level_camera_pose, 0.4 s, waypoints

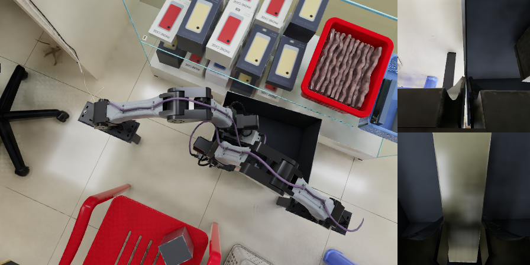R 142 1194 206, 28 95 -10, -40 2 -92, 34. L 140 1134 61, 17 98 -8, 29 3 96, 4. Camera 975, 0 99 17, 100 0 0
R536799301528595490460502408034 L535783265517598492529503596004

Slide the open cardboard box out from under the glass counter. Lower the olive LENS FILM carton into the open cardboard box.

R536800300529595486459499409000 L535783267518598495528500596000
